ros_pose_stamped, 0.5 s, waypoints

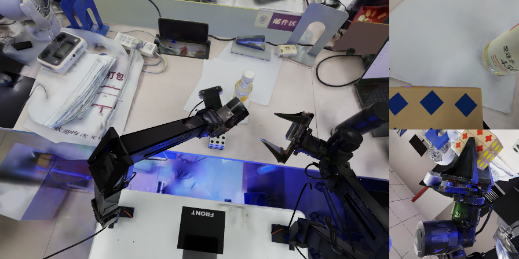R 290 -170 199, 39 91 -10, -67 21 -71, 87. L 365 -11 104, 60 -1 -80, 27 -94 22, 57. Camera 22 41 785, 37 2 -93, 11 -99 2
right_pose: {position: {x: 0.2896, y: -0.1697, z: 0.1994}, orientation: {x: -0.615, y: 0.412, z: 0.122, w: 0.661}}
right_gripper: {position: 0.0866}
left_pose: {position: {x: 0.3653, y: -0.0107, z: 0.1037}, orientation: {x: 0.933, y: 0.166, z: 0.313, w: 0.063}}
left_gripper: {position: 0.0572}

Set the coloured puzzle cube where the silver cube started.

right_pose: {position: {x: 0.2843, y: -0.1313, z: 0.1979}, orientation: {x: -0.587, y: 0.467, z: 0.078, w: 0.657}}
right_gripper: {position: 0.0875}
left_pose: {position: {x: 0.3555, y: -0.0202, z: 0.1294}, orientation: {x: 0.882, y: 0.029, z: 0.363, w: 0.299}}
left_gripper: {position: 0.0413}
